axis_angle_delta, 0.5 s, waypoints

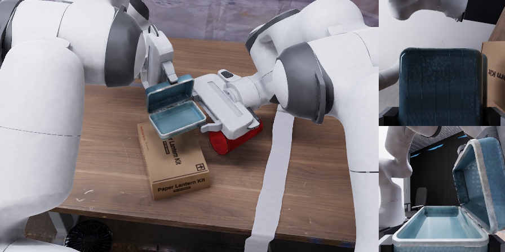R 501 72 155, -58 82 -1, 82 58 -1, 76. L 517 130 212, -80 -55 -26, 21 15 -97, 77. Camera -180 4 833, 69 8 -72, 12 -99 0

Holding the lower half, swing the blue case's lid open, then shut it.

right position: 0.1 0.0 0.0; rotation: -0.74 0.08 -0.66 0.1; gripper: 3.6
left position: -1.9 -0.9 -0.2; rotation: 0.56 -0.83 0.00 25.7; gripper: 3.7
